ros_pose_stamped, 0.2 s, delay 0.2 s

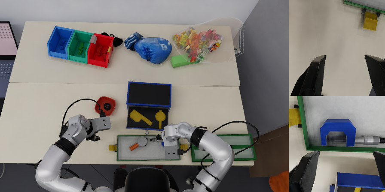R 245 -87 72, 3 1 -100, -8 100 1, 63. L 254 207 106, 2 -24 -97, -96 -27 5, 45. Camera 63 20 1018, 37 0 -93, 3 -100 2
right_pose: {position: {x: 0.2449, y: -0.0875, z: 0.0719}, orientation: {x: -0.042, y: 0.999, z: 0.005, w: 0.013}}
right_gripper: {position: 0.0631}
left_pose: {position: {x: 0.2536, y: 0.2071, z: 0.1064}, orientation: {x: 0.793, y: -0.597, z: 0.079, w: 0.090}}
left_gripper: {position: 0.0448}

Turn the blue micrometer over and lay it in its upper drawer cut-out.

right_pose: {position: {x: 0.2390, y: -0.0959, z: 0.0612}, orientation: {x: -0.046, y: 0.999, z: 0.002, w: 0.003}}
right_gripper: {position: 0.0632}
left_pose: {position: {x: 0.2537, y: 0.2069, z: 0.1066}, orientation: {x: 0.793, y: -0.597, z: 0.079, w: 0.090}}
left_gripper: {position: 0.0452}
